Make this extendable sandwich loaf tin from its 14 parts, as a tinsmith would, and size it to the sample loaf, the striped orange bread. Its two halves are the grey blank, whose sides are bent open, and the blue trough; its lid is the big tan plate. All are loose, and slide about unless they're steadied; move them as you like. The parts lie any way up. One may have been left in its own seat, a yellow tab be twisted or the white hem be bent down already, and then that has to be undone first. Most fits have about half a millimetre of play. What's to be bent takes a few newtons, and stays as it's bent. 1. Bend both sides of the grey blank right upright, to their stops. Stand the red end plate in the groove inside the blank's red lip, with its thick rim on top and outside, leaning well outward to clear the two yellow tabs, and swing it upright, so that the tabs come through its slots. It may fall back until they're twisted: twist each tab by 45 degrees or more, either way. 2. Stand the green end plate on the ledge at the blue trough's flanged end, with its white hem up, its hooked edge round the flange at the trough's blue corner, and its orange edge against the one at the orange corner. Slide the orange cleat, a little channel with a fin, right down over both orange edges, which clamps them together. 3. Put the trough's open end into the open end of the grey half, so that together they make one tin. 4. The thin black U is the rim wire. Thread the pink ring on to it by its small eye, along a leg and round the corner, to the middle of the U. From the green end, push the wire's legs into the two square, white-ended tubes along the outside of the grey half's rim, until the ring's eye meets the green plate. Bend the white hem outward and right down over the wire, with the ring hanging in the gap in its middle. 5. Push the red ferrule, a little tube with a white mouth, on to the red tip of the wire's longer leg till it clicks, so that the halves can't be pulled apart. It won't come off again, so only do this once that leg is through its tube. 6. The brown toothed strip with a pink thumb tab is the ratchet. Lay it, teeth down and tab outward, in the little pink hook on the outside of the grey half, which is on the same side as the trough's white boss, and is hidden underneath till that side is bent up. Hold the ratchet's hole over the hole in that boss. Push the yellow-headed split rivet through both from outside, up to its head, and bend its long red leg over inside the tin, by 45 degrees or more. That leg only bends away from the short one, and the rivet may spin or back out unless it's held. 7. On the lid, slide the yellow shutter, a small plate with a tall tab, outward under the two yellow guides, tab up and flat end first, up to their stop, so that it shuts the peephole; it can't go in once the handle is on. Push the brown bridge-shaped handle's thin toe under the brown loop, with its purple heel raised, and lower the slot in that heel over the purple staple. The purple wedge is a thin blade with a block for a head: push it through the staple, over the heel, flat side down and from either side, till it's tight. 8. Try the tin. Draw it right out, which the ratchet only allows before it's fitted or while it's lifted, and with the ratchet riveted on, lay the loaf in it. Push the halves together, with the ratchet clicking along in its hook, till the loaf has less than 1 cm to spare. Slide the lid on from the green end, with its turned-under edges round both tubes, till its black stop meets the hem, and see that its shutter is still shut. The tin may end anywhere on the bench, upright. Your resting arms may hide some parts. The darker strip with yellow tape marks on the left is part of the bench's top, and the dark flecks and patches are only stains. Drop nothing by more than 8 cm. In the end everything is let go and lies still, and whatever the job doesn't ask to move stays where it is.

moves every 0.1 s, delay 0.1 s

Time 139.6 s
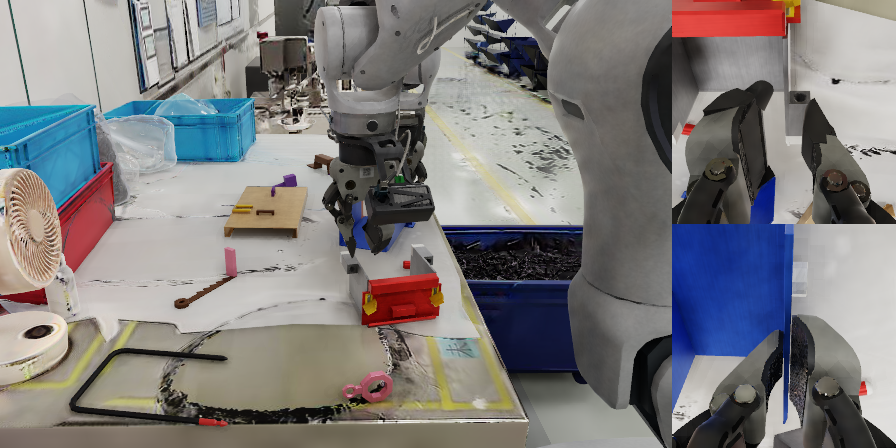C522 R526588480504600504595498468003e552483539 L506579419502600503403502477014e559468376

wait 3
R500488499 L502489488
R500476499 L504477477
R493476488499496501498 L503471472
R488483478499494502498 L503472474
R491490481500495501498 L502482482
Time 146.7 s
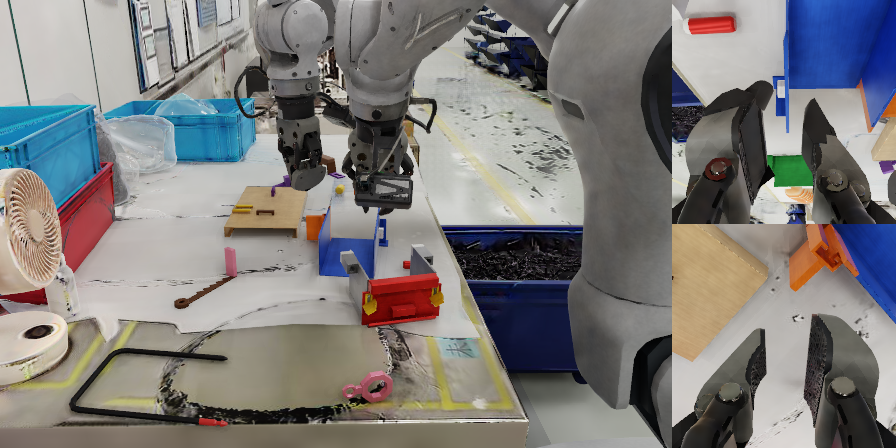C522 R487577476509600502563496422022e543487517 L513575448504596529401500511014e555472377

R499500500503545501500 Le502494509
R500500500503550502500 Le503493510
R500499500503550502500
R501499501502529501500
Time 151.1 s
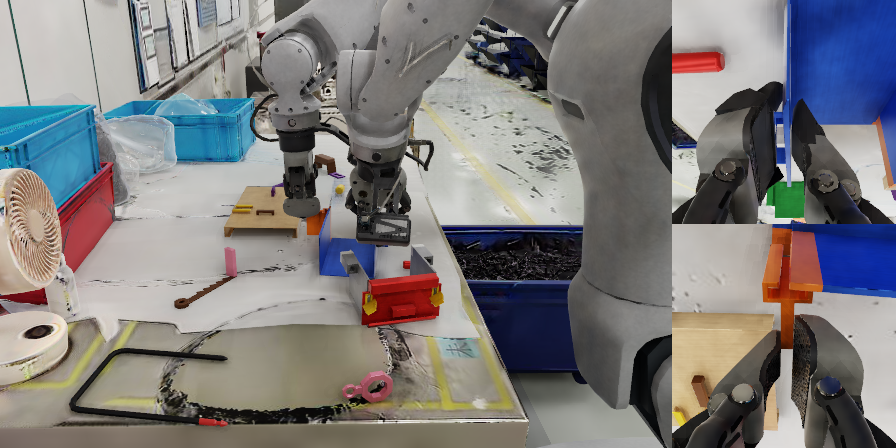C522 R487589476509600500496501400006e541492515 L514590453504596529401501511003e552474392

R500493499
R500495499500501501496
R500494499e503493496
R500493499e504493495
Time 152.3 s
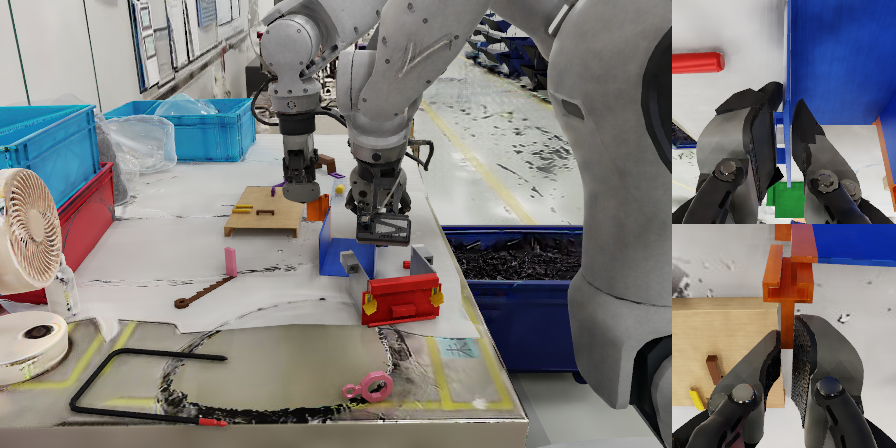C522 R487582476509600500492500400006e543487514 L514590453504596529401501511003e552474392

R500494499e503494495
R500493499500501500496e504493494
R499493499
R500493499
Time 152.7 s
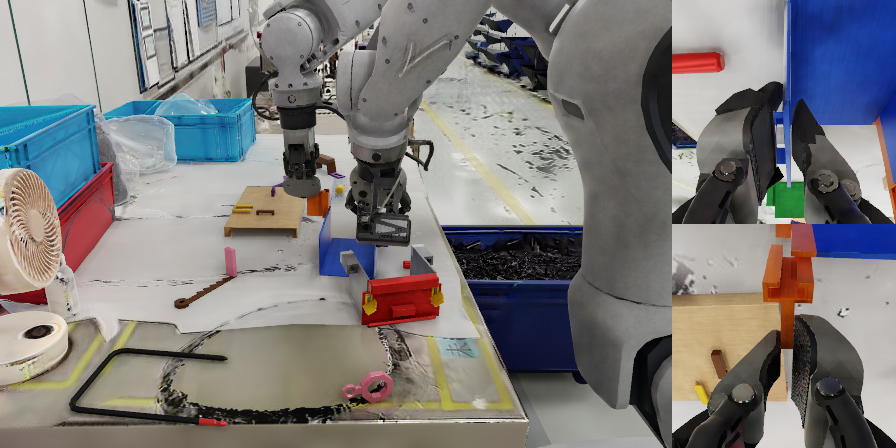C522 R487580476509600500491500400006e544486514 L514590453504596529401501511003e552474392

R499494499500501500496
R499496499
hold
hold
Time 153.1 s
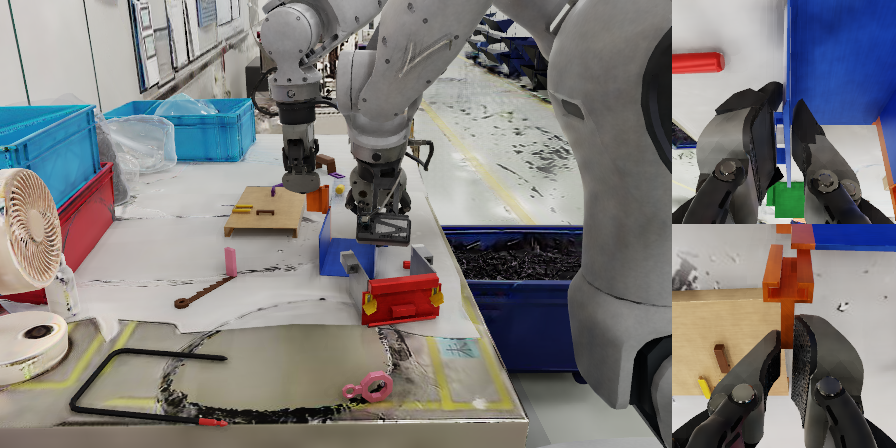C522 R487579476509600499490500400006e545484513 L514590453504596529401501511003e552474392

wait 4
R501487500
R501474501
R504482515
R507497529
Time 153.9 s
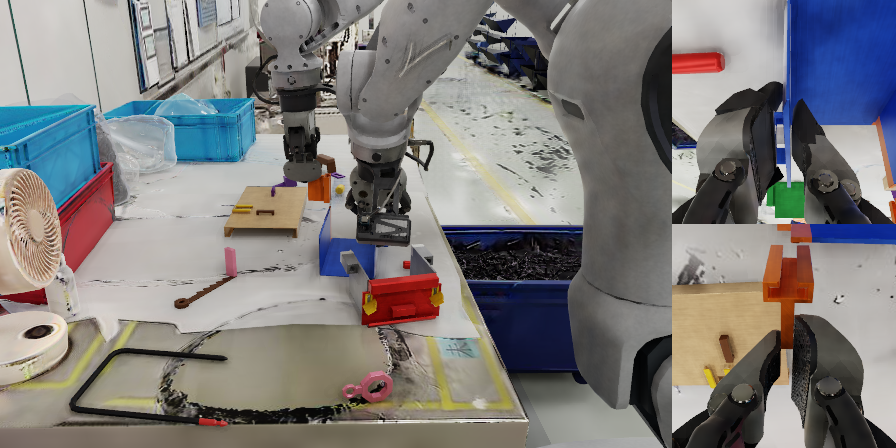C522 R488572477508600499491500400006e546482515 L514590453504596529401501511003e552474392

R507504525
R507507523
R509512528
R512515535499501499496
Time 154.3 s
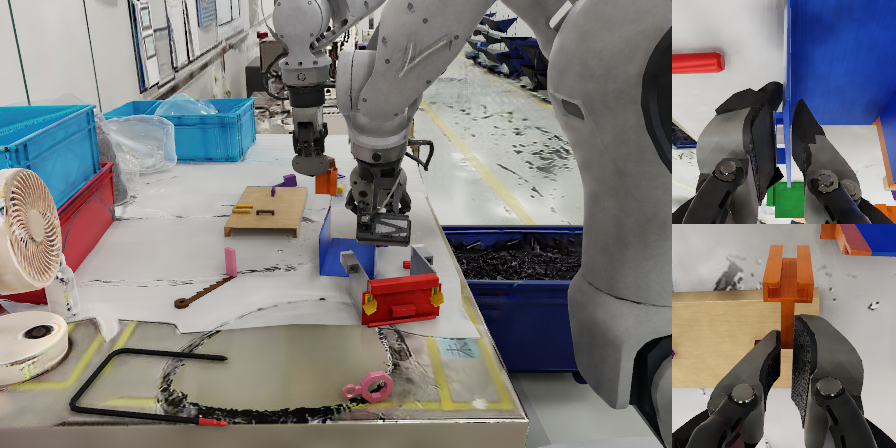C522 R492575488508600500491501400006e549479522 L514590453504596529401501511003e552474392

R512514534
R511514534
R512515534
R511515531
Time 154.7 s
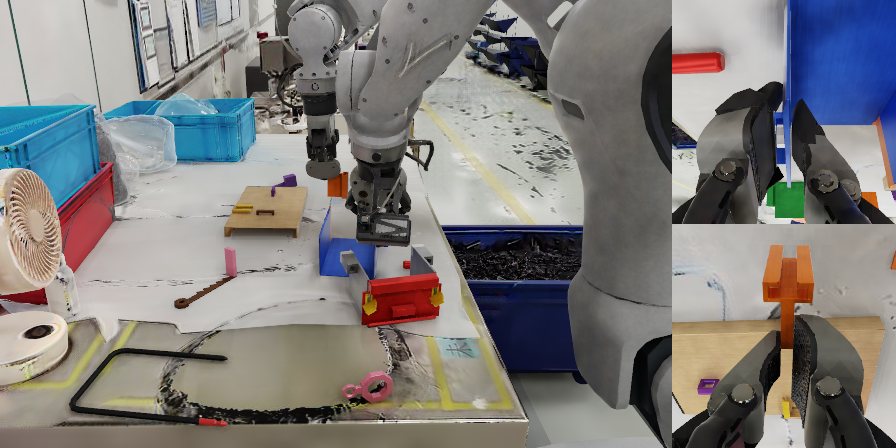C522 R497581501509600499490500401006e552479532 L514590453504596529401501511003e552474392

R510514526499501500496
R507511521
R506509517
R504507512
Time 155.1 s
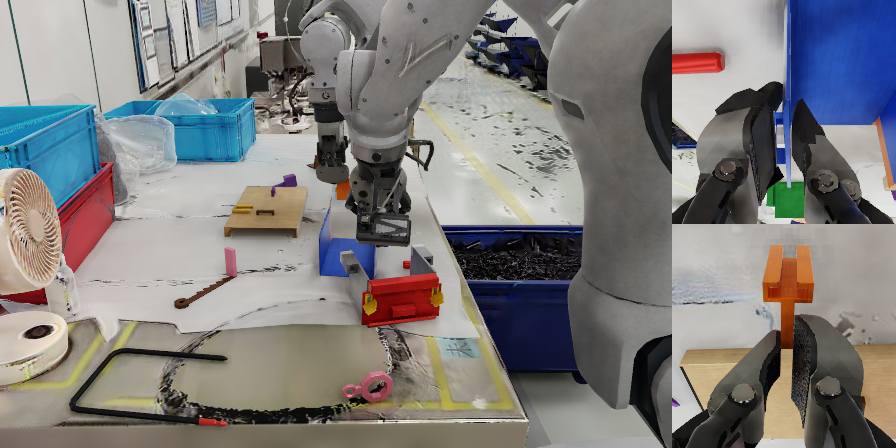C522 R500586509509600498489499401006e554480538 L514590453504596529401501511003e552474392

R503508507
R501509503
R501510502
R502509502
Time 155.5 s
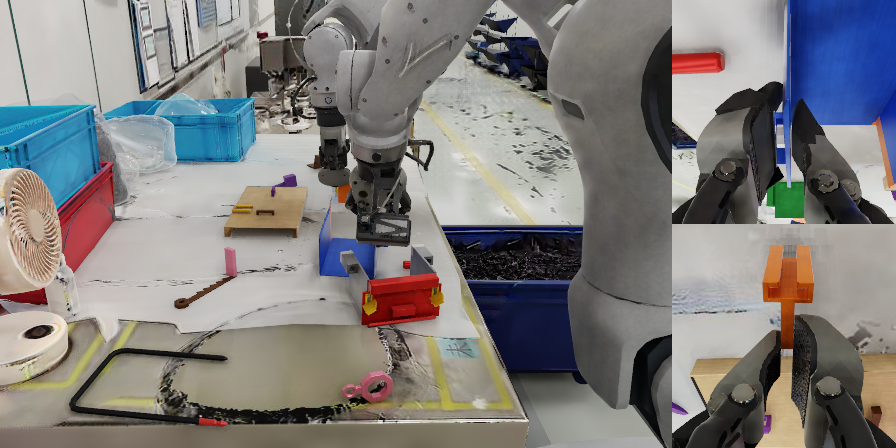C522 R500588511509600498489499401006e554481539 L514590453504596529401501511003e552474392

R501508502
R501508501
R501508502
R501507502
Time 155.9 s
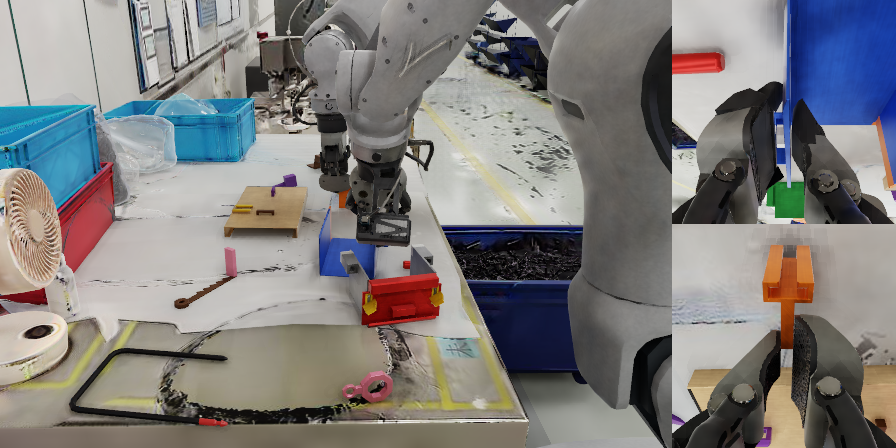C522 R501591511509600498489499401006e553482540 L514590453504596529401501511003e552474392

R501505501
R501503501
hold
hold
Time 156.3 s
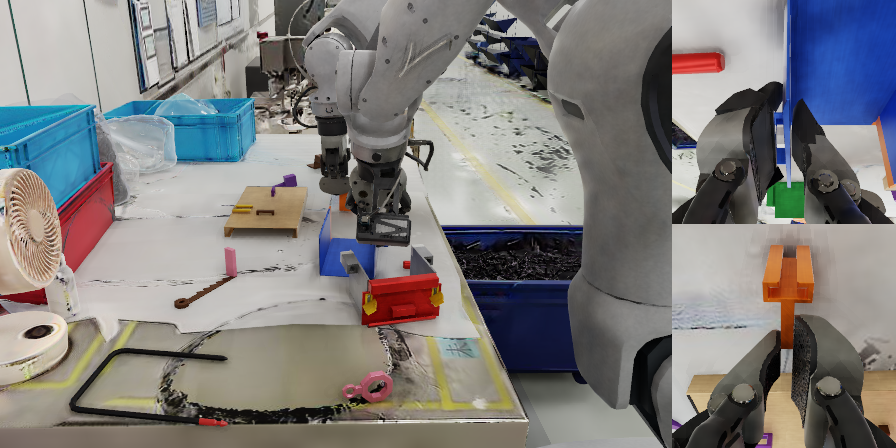C522 R501592512509600498489499401006e553483540 L514590453504596529401501511003e552474392

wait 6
R500500500499500500514
R500500500499500500513
R500500500500500500510
hold
hold
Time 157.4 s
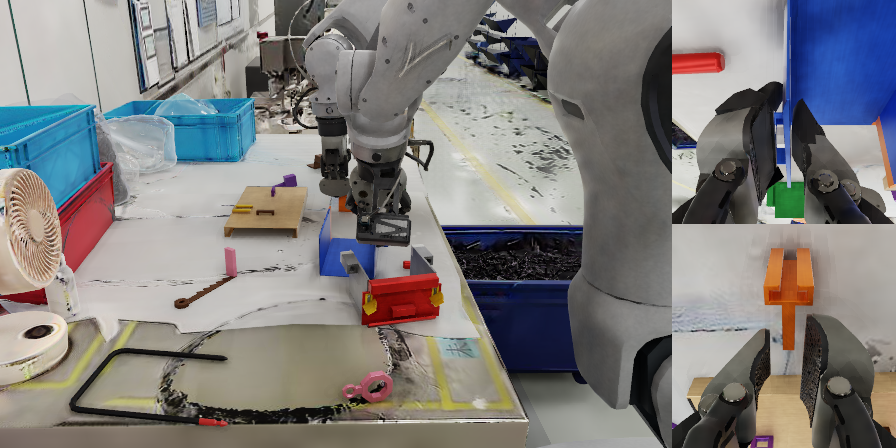C522 R501592512509600497489498401017e553483540 L514590453504596529401501511003e552474392

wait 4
R499493500
R499486500
R499472503498501499500
R501463506497502499500
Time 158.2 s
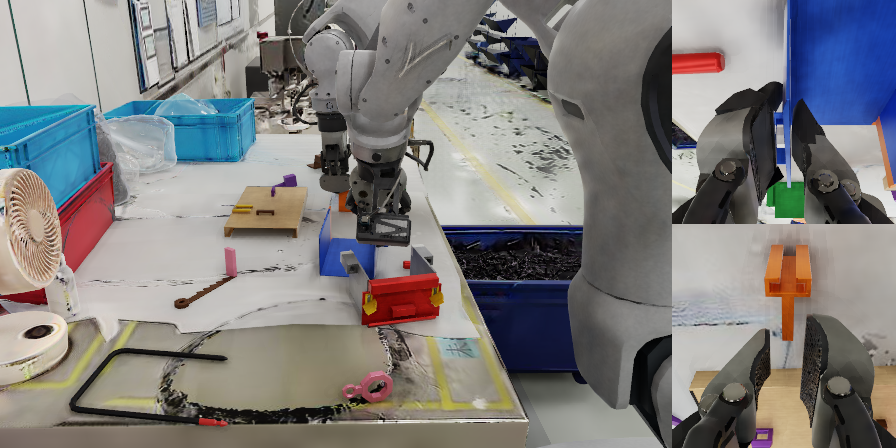C522 R502587512511599497489498401017e556481542 L514590453504596529401501511003e552474392

R507463517492505497500
R515468525487507494500
R518478531485509493500
R518483530484509495500
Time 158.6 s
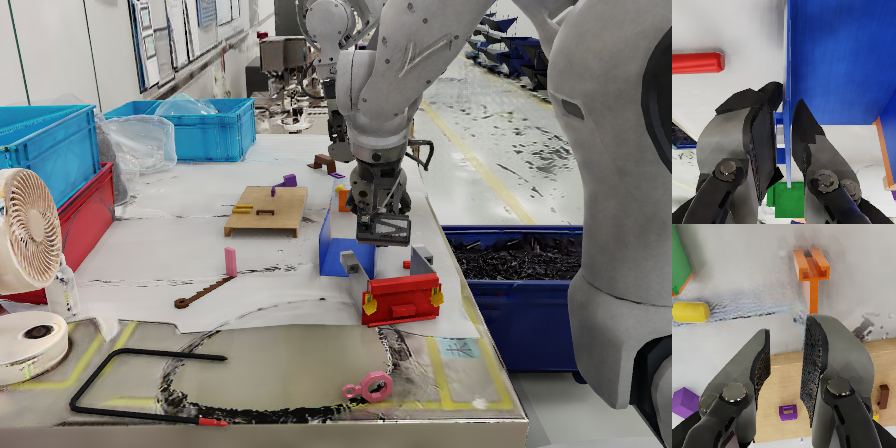C522 R507575520517597481481484403017e564478550 L514590453504596529401501511003e552474392

R511491519490506497500
R512494519490507498511
R517493523486508498511
R520494530483511499514
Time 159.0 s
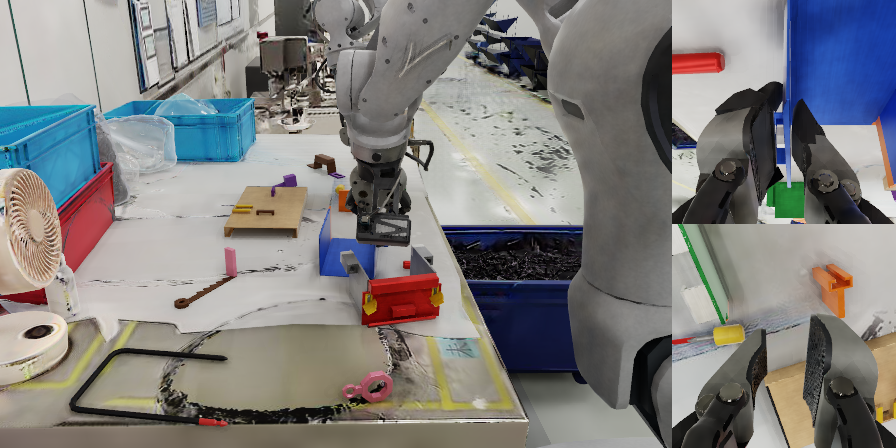C522 R514572529518591463471469409026e574482561 L514590453504596529401501511003e552474392

R520495529483511500509
R519499526484510501505
R516502522487509502500
R513502517490508502500
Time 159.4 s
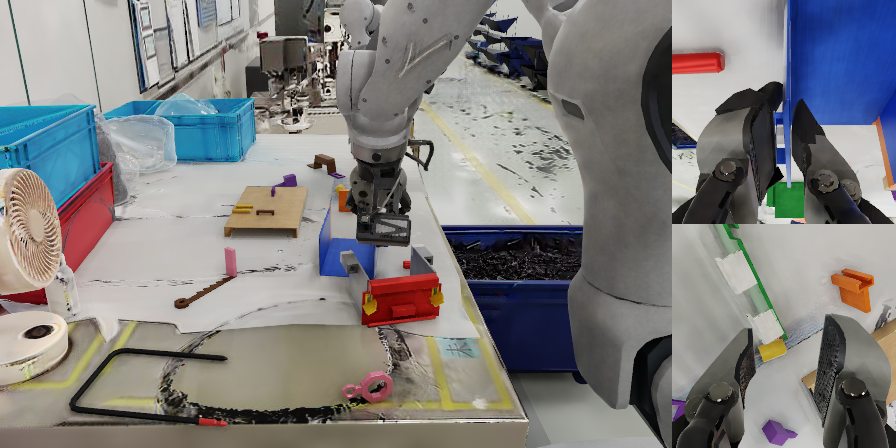C522 R522572540511582444460452422034e588489572 L514590453504596529401501511003e552474392

R510503513492506502500
R507504510493505502500e513504505
R506505508495504501500e508500502
R505505509497504501500
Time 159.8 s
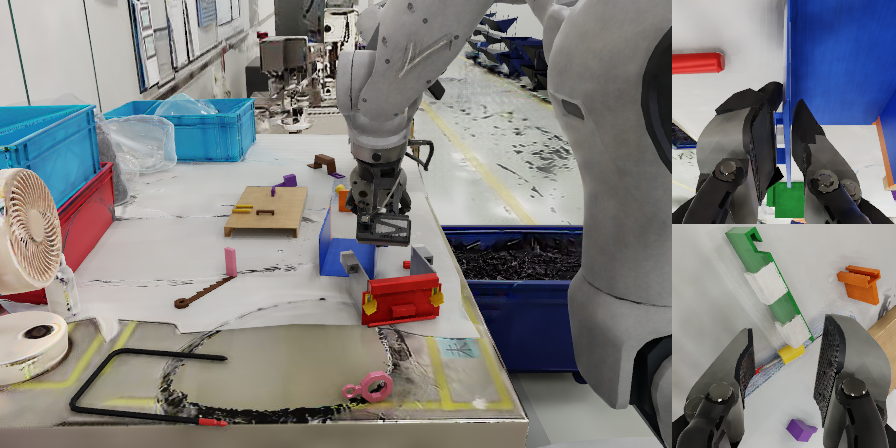C522 R526574544505577436456444430034e595493576 L514590453504596529401501511003e552474392

R503503507497503501500
R503502504497502501500
R502502504497502501500
R502502504497502501500e502496499
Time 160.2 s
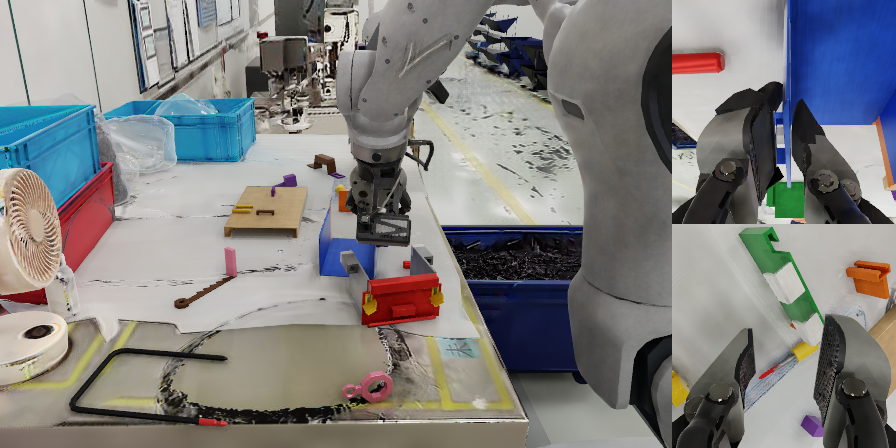C522 R527575546502575434455441433034e597493577 L514590453504596529401501511003e552474392

R502502504498502501500e501495498
R503502505499502500500
R501501502499517486500
R500500501500532473500
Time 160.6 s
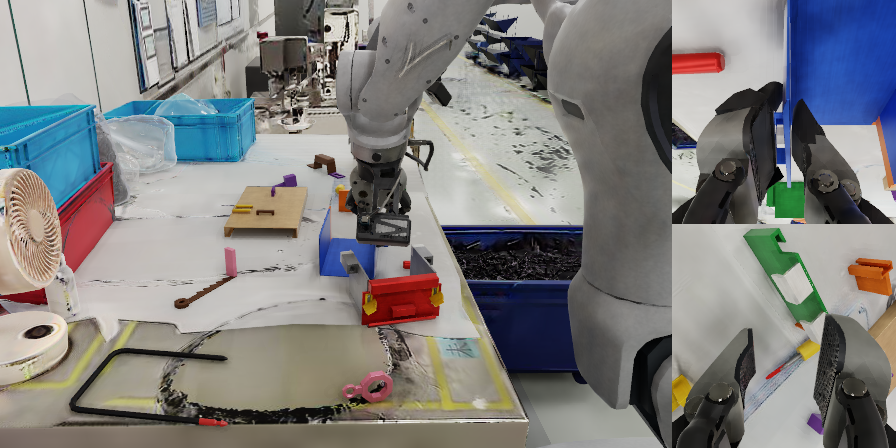C522 R528575547499572431443443441034e597491576 L514590453504596529401501511003e552474392

R500501502501536468500
R501501501501536468500e485480486
R501501501501536468500e481477482
R503502503501535467500
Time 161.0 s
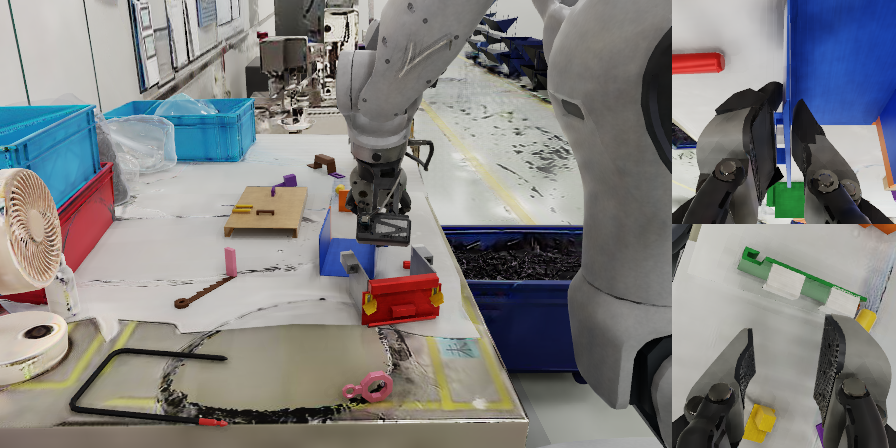C522 R527575547495572431403480486034e593486572 L514590453504596529401501511003e552474392

R503503503501520480500
R502502503501505495500e492493493
Re495495495
hold
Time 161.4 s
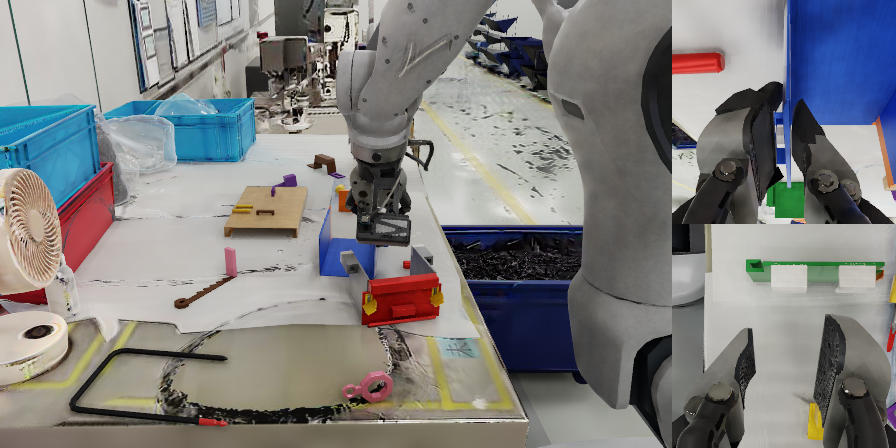C522 R527575548495573432400497503034e589482569 L514590453504596529401501511003e552474392

hold
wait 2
R500509491500499499500
R500516485
R500517483e480498490
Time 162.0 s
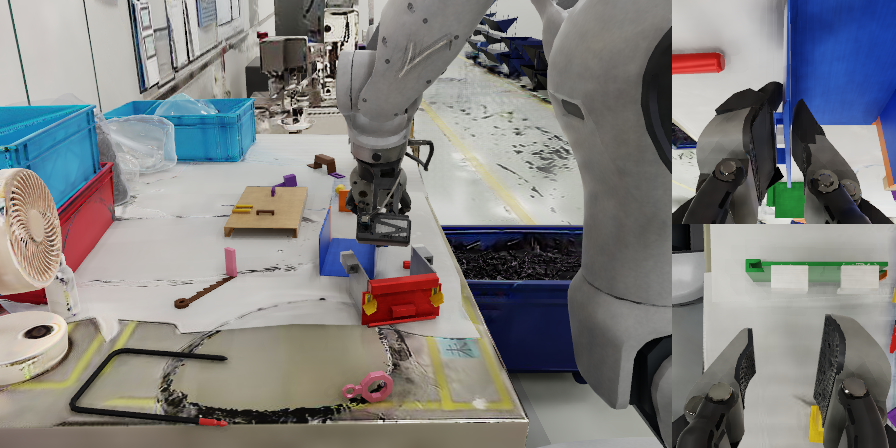C522 R527578545496574433400497503034e586481568 L514590453504596529401501511003e552474392

R500512489499499500500e479494487
R503511493
R502511494
R501509493e488498492
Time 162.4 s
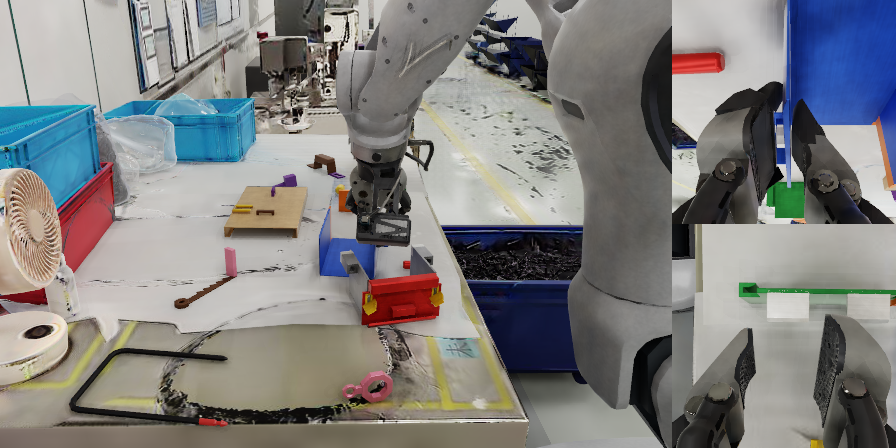C522 R527583541497573432400498502034e581481565 L514590453504596529401501511003e552474392

R499506494e487497490
R502506496
R501505497
R500504497
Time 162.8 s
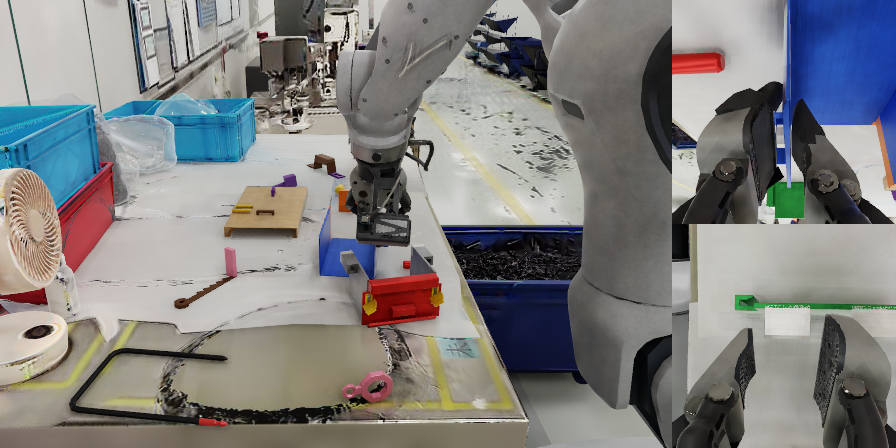C522 R527585539497573432400498502034e578480563 L514590453504596529401501511003e552474392

R499504496e491499494
R500504495e491498493
R502503498501499499466
R501502500500499499466
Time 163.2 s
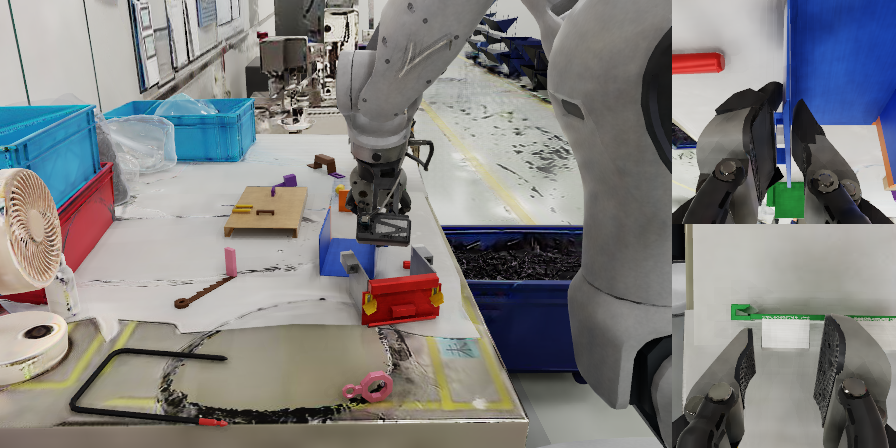C522 R527586538497573432400497502025e576480562 L514590453504596529401501511003e552474392

R500501500500499500476
R500501500500500500476
R500501500501500500476
hold
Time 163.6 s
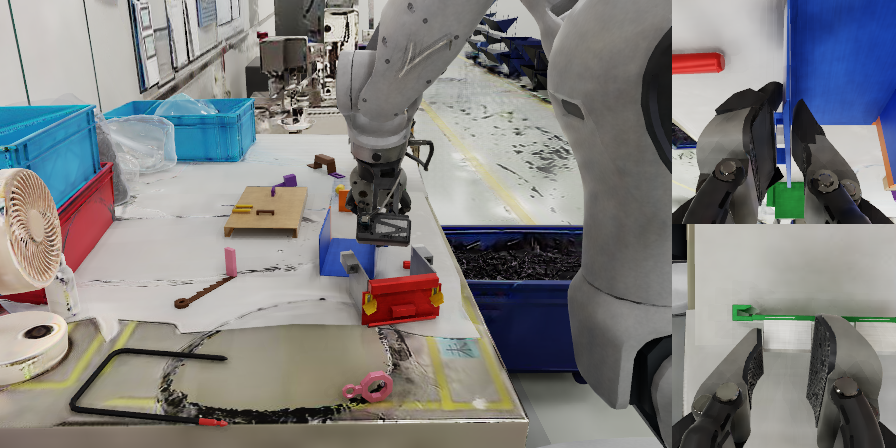C522 R527586538497573431400498502025e575480561 L514590453504596529401501511003e552474392

hold
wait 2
R501486499
R502471498
R508464486500501501490
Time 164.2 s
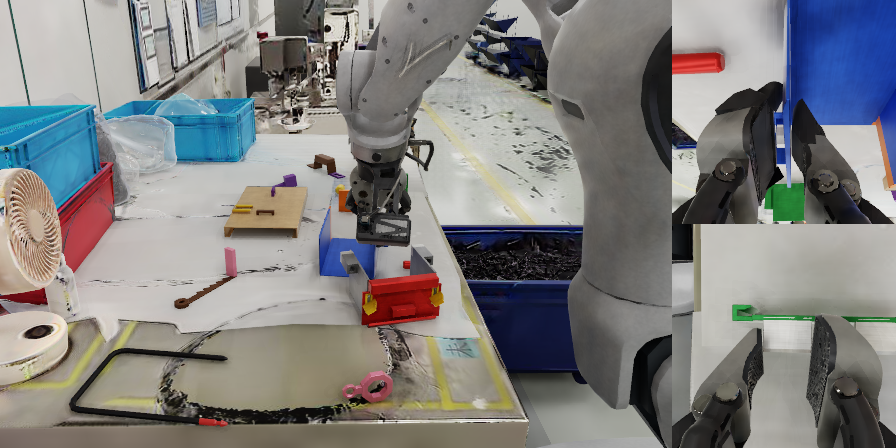C522 R528582537498573432400499502025e578476559 L514590453504596529401501511003e552474392

R516466476
R520476469500501501490e517470474
R517485469501502501490e512474474
R518491470
